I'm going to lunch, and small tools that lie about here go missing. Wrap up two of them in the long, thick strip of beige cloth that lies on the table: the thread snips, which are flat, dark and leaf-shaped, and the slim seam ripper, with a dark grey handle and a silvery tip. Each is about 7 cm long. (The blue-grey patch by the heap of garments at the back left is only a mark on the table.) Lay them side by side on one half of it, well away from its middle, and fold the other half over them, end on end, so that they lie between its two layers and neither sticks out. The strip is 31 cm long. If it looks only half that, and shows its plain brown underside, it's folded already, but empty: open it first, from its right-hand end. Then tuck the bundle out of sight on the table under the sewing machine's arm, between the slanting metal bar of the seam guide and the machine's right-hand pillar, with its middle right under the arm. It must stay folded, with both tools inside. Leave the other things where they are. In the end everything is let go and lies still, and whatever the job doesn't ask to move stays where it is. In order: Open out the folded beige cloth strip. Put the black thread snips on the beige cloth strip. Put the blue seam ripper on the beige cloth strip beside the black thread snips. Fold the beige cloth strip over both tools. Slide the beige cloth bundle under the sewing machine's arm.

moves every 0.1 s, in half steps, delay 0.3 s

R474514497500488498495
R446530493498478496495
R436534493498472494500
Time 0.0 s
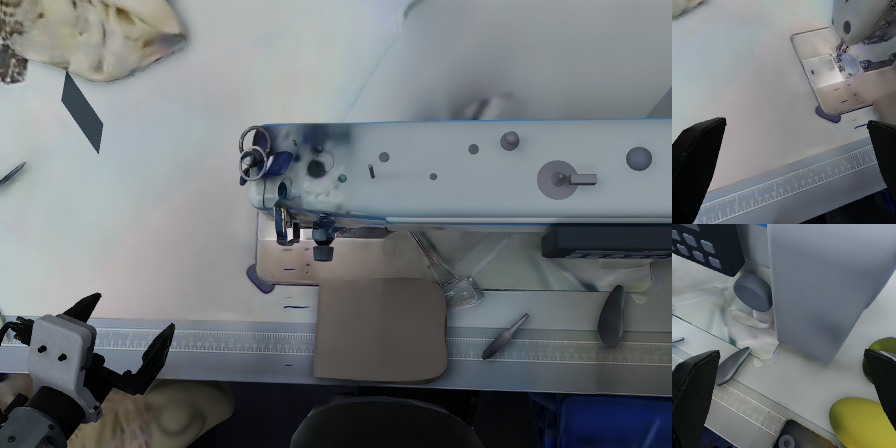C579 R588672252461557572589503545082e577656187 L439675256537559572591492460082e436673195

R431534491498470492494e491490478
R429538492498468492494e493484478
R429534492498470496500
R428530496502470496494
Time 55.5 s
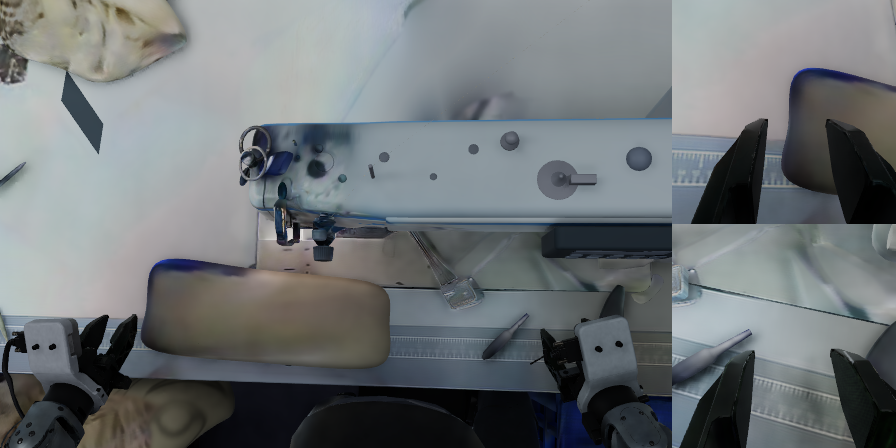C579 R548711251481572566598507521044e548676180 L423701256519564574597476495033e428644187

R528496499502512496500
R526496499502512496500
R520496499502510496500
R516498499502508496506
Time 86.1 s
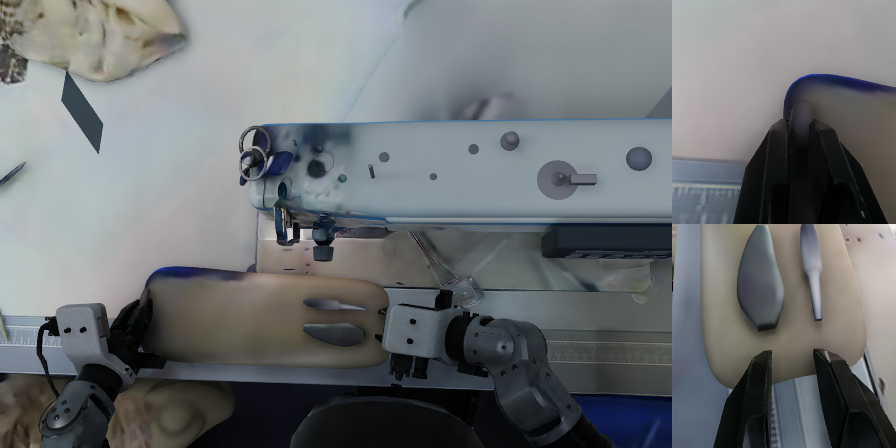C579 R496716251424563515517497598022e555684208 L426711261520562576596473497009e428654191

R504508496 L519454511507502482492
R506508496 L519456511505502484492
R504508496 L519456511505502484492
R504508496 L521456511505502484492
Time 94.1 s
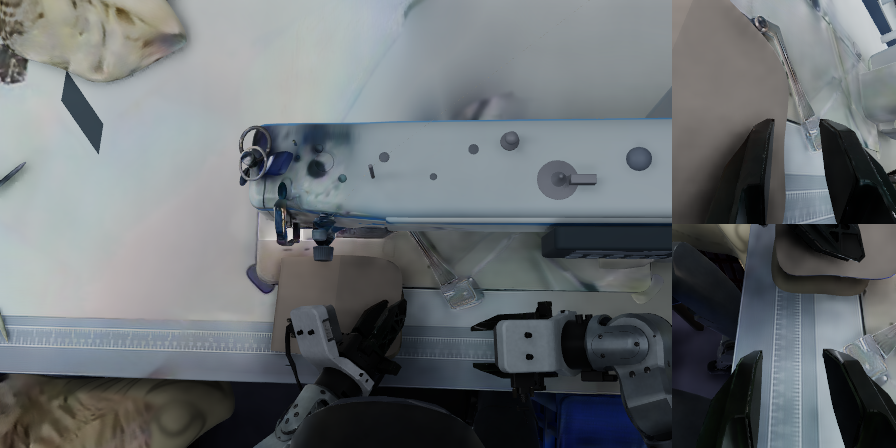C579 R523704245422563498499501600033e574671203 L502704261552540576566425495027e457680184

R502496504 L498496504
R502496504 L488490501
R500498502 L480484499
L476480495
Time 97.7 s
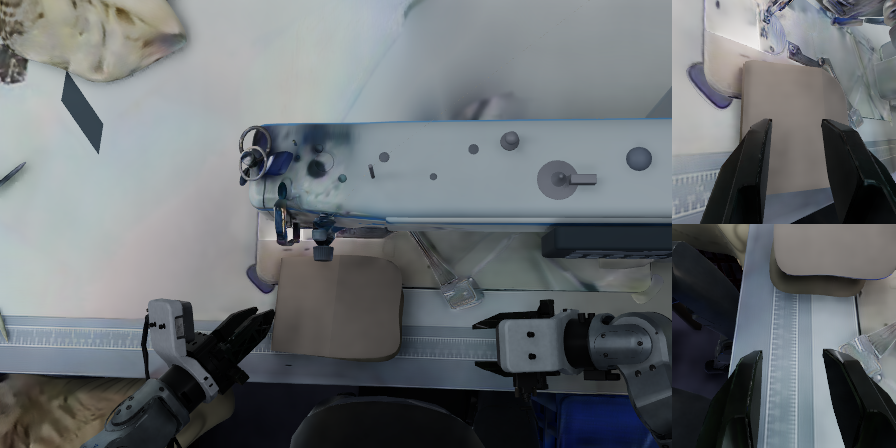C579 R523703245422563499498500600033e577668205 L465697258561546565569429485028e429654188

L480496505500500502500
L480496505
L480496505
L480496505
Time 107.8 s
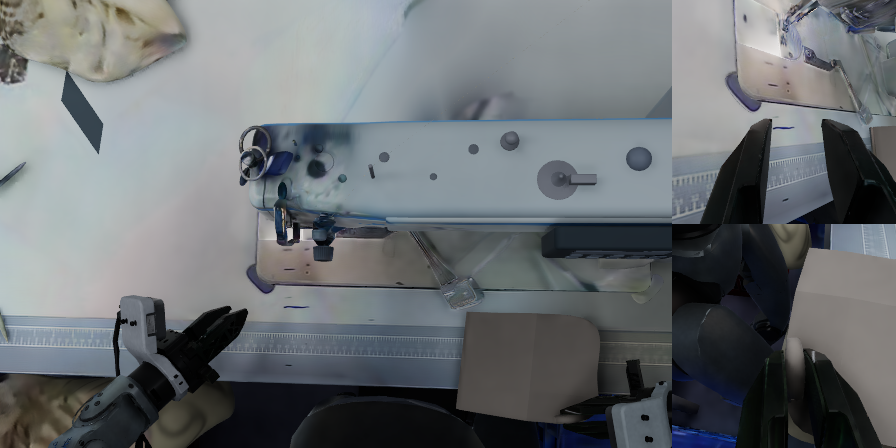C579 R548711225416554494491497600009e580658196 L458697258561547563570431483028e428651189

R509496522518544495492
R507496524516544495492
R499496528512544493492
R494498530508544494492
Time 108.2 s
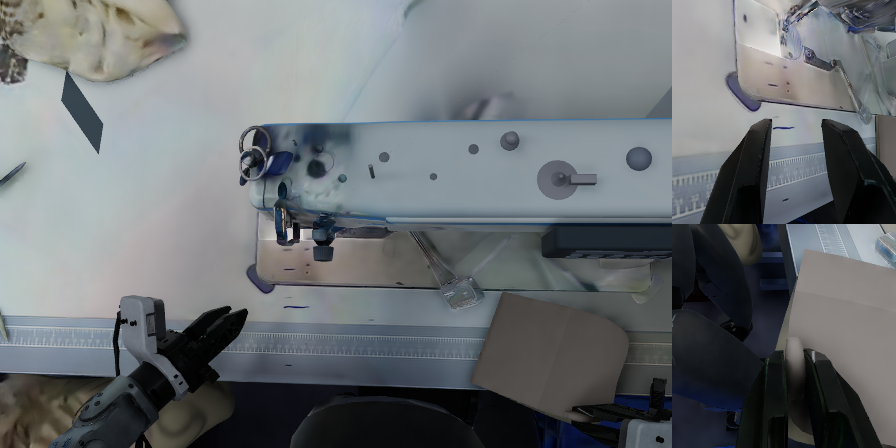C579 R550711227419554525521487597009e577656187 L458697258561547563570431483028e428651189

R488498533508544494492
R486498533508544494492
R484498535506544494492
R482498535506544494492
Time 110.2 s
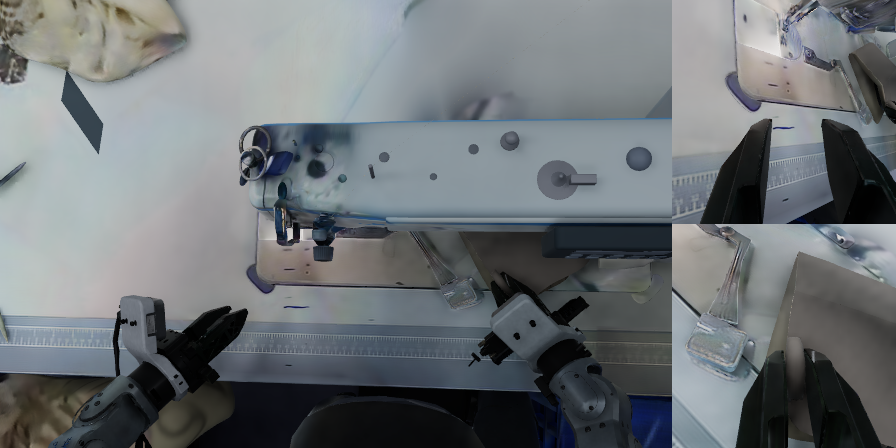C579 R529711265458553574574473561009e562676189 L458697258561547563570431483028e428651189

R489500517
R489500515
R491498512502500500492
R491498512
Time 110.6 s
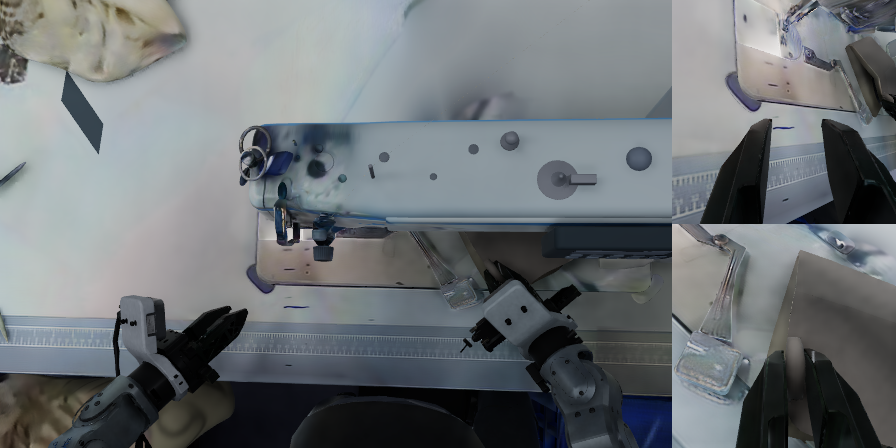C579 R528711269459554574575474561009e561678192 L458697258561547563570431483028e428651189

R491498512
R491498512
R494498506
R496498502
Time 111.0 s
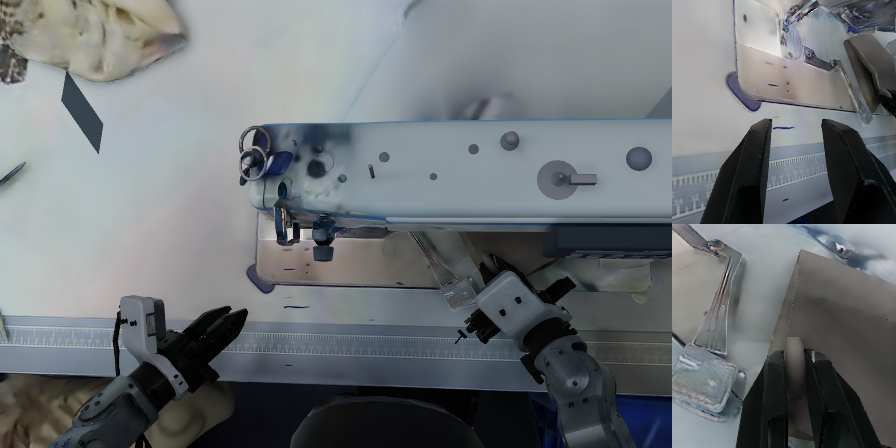C579 R527711270459554574575474561009e560679194 L458697258561547563570431483028e428651189

R496496502
R496496502
R496496502
R496496502
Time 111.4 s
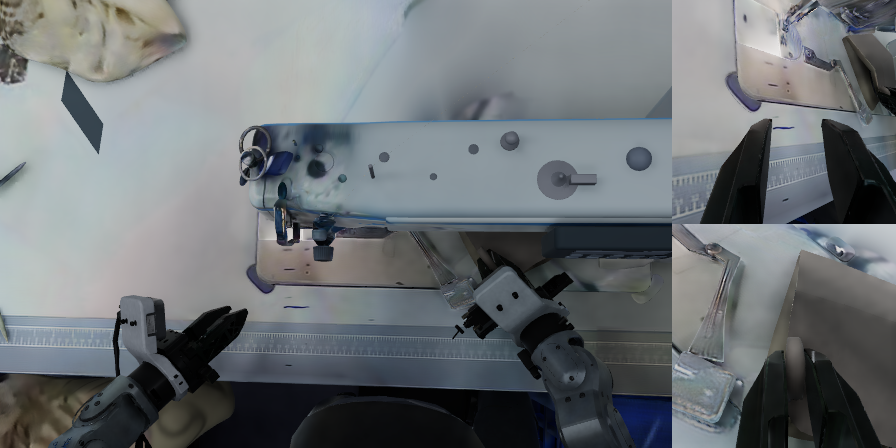C579 R526711271459554574575474560009e560680196 L458697258561547563570431483028e428651189

R496496502
R498496500
hold
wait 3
R500500500500502500518
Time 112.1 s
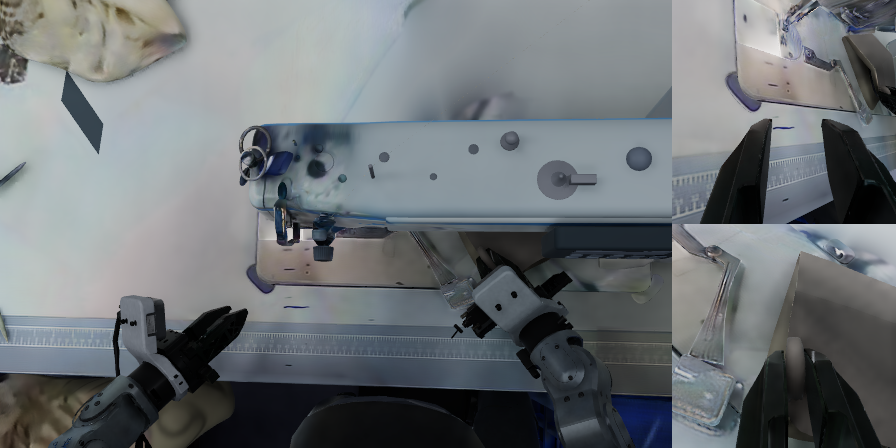C579 R526711272459553574575473560009e560680196 L458697258561547563570431483028e428651189

R500500500500502500518
R500502500500502498514
hold
hold
hold
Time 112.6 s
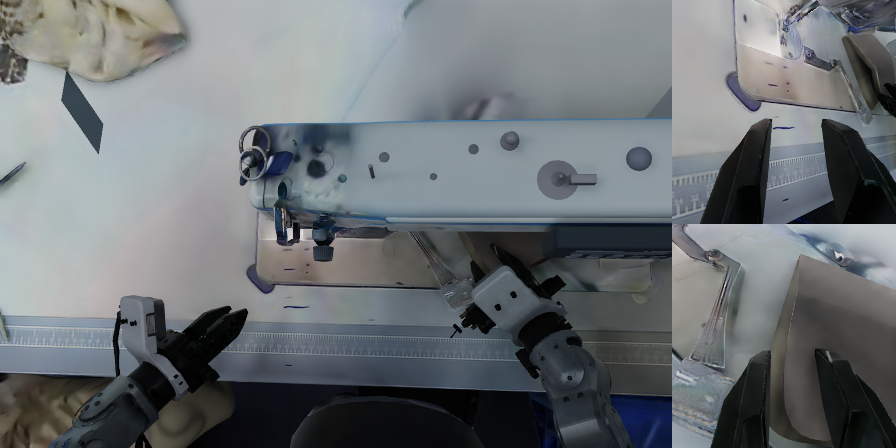C579 R526711272459553574575473560025e560680196 L458697258561547563570431483028e428651189

hold
R509488482
R520476463
R538470450496502506508
R543466448493502512508
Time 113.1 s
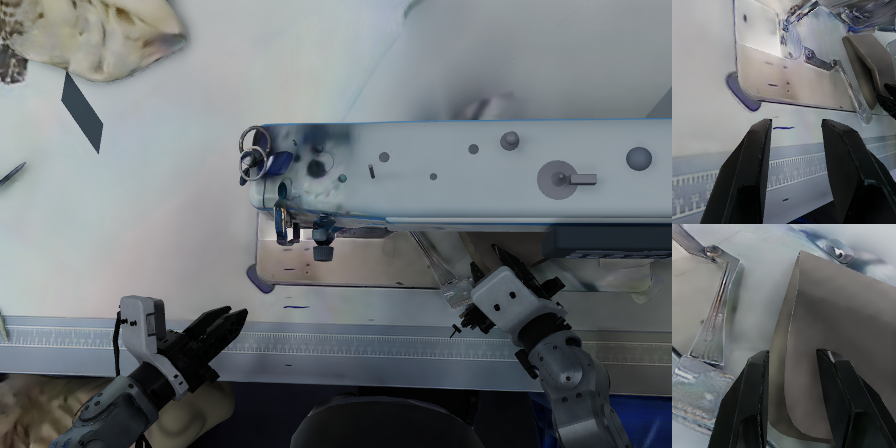C579 R526711271460554574575473560025e560679193 L458697258561547563570431483028e428651189

R530474466495502512505
R534476468495504512514
R538482462491506514514
R544486456489506515508
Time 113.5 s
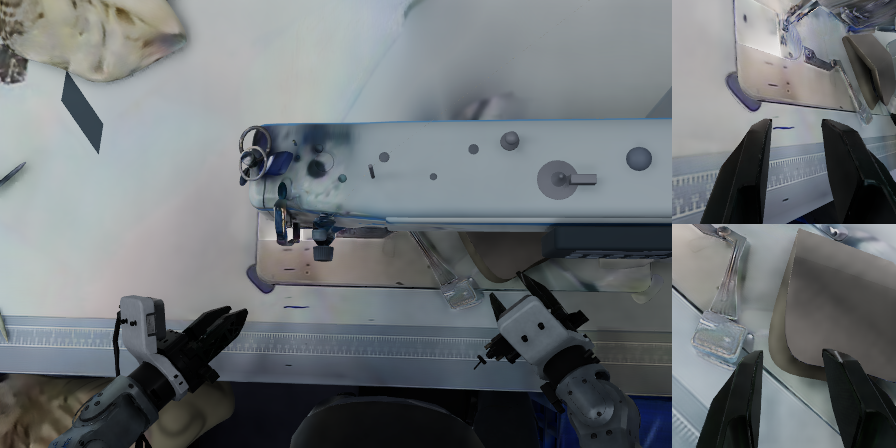C579 R532708262460556573577478560033e562674186 L458697258561547563570431483028e428651189

R527484477495502510500
R525486483496502508514
R525492481494504508514
R525494477492504508507
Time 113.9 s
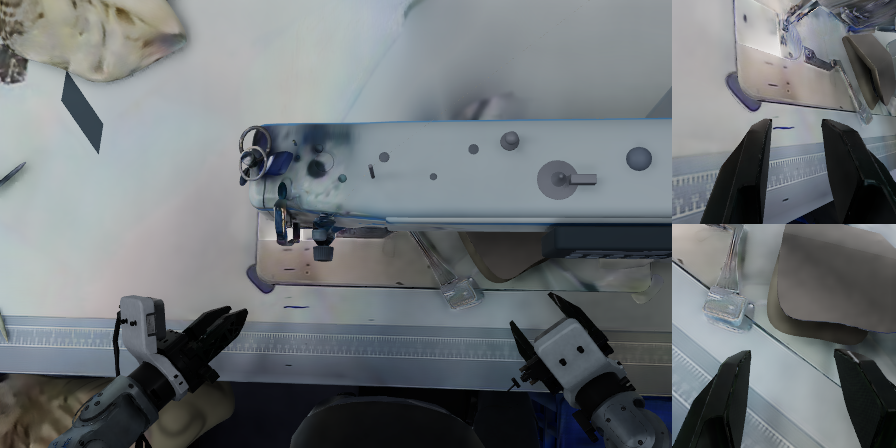C579 R538705255458557571581487558046e562668179 L458697258561547563570431483028e428651189

R523496481494504506500
R519496483494502506500
R517498485494502504500
R515498487494502504500
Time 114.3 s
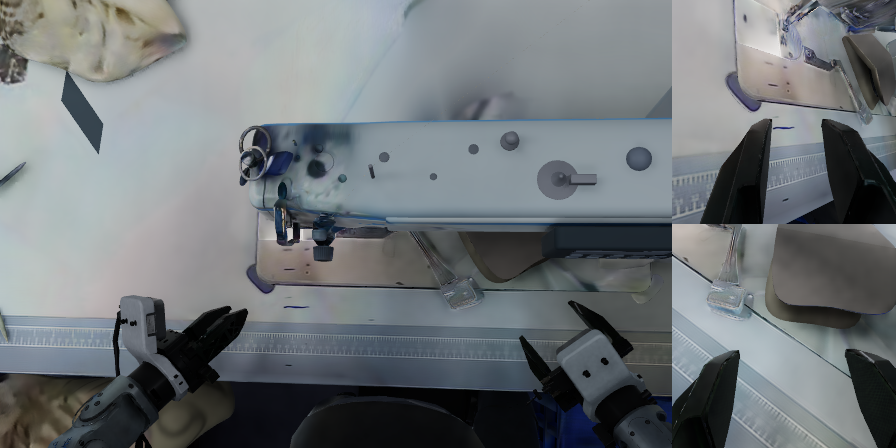C579 R542703252457557570582492557059e562665176 L458697258561547563570431483028e428651189

R515500487496502504500
R515500487496502504500
R515500487496504504500
R512500491
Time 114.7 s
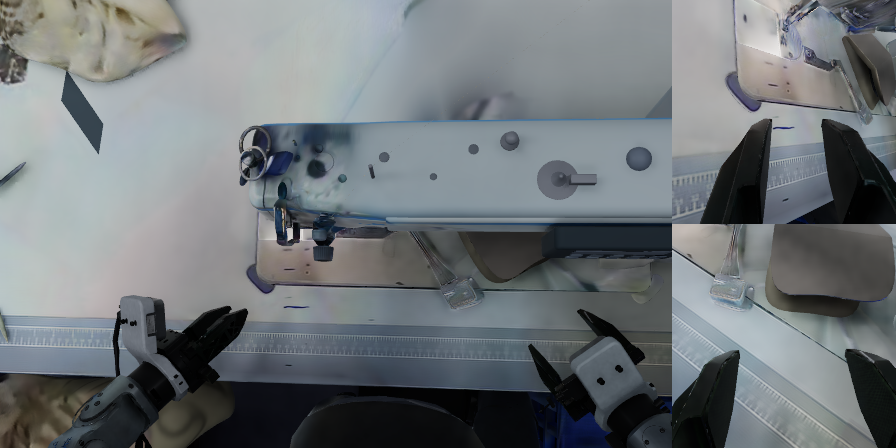C579 R544703249456558569582496557059e562663174 L458697258561547563570431483028e428651189

R510500496e508490498
R508500498e508492500
R506502498
R506502498
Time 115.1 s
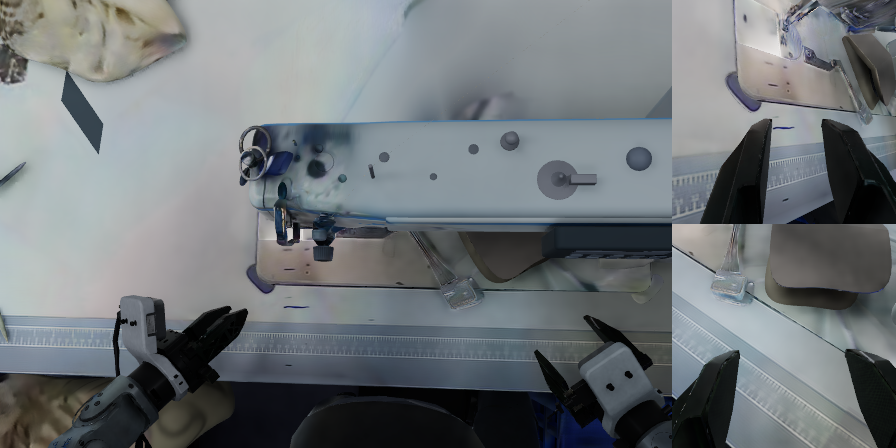C579 R545702248455558568583498556059e562661174 L458697258561547563570431483028e428651189

R506502496
R504502496
R504500498
hold
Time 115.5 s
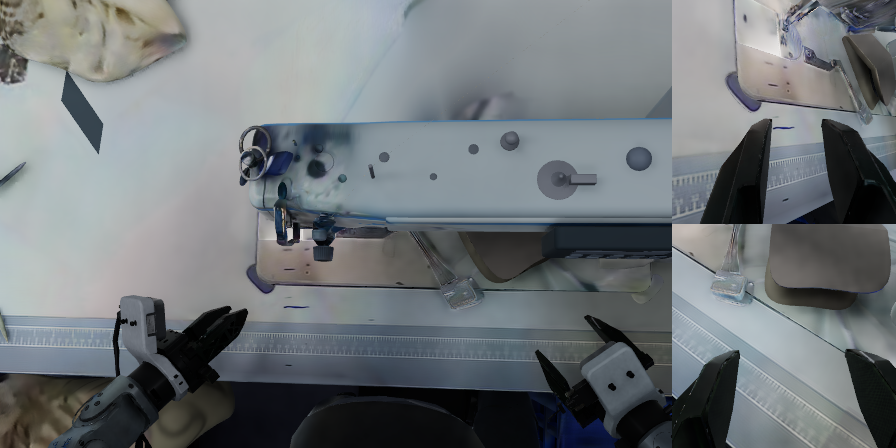C579 R545702248455558568583498556059e563661174 L458697258561547563570431483028e428651189

hold
hold
hold
hold
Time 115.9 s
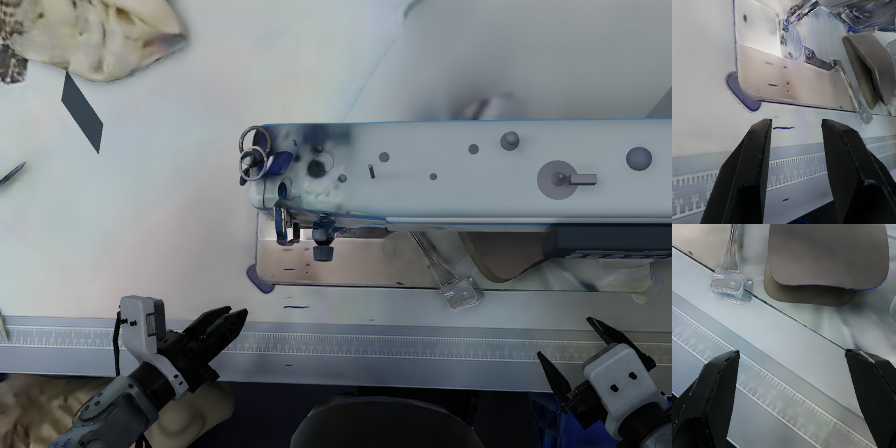C579 R546702248456558568583498555059e563661174 L458697258561547563570431483028e428651189

hold
hold
hold
hold
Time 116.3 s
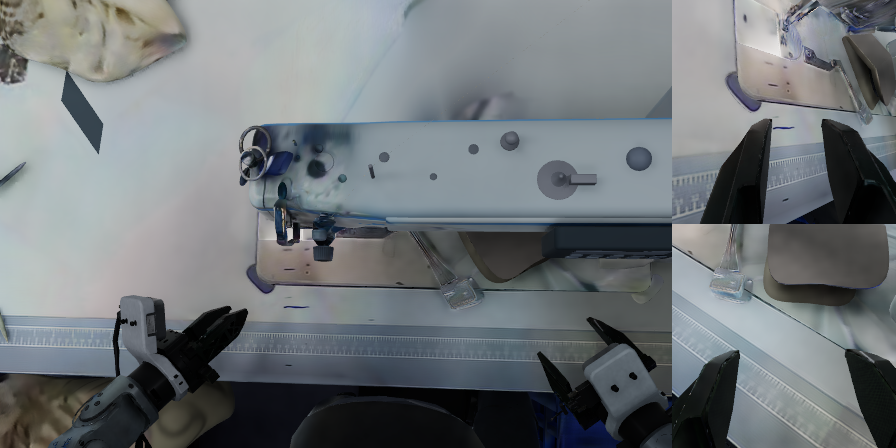C579 R546702248456558568583498555059e563661174 L458697258561547563570431483028e428651189

hold
hold
hold
hold
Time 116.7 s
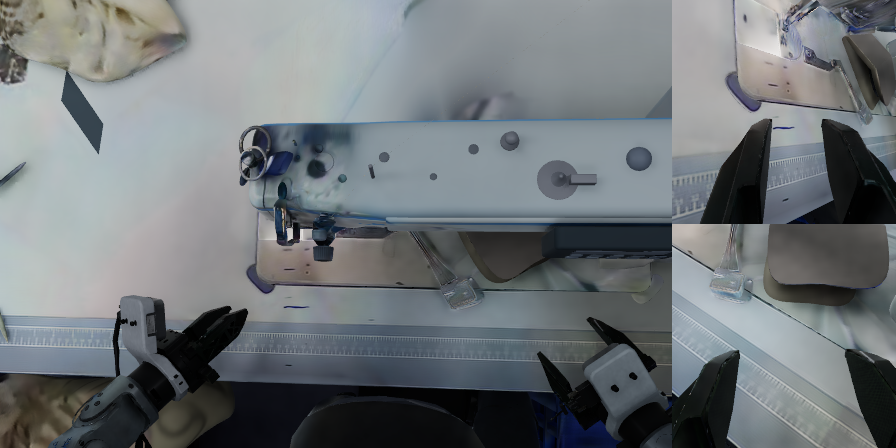C579 R546702248456558568583498555059e563660174 L458697258561547563570431483028e428651189

hold
hold
hold
hold
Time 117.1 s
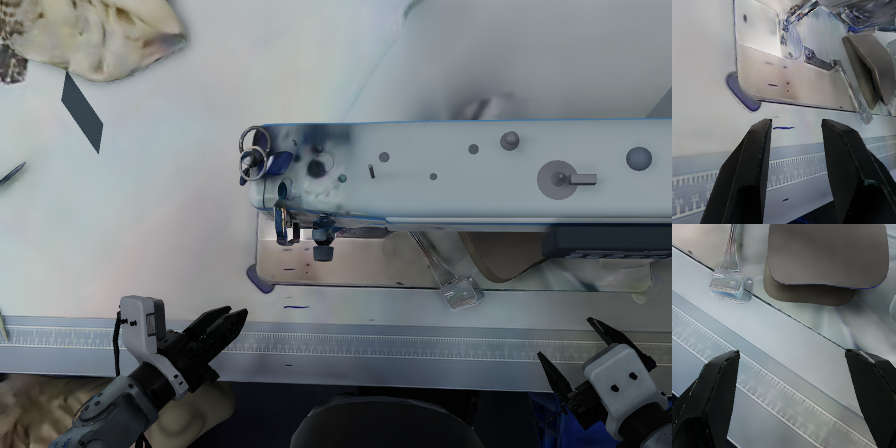C579 R546702248456558568583498555059e563660174 L458697258561547563570431483028e428651189

done
